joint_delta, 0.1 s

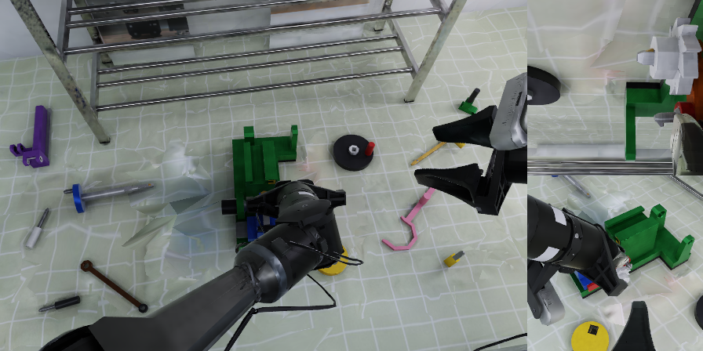R joints -9 73 -60 57 62 -83, 315 -182 263, 49 65 -58, 81 -58 3, 60. L joints -52 114 -83 45 44 99, 373 -24 91, 63 -4 -77, 6 100 -1, 7. Camera 92 59 676, 47 -7 -88, -14 -99 0

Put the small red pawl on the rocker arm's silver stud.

L501507491499502504498
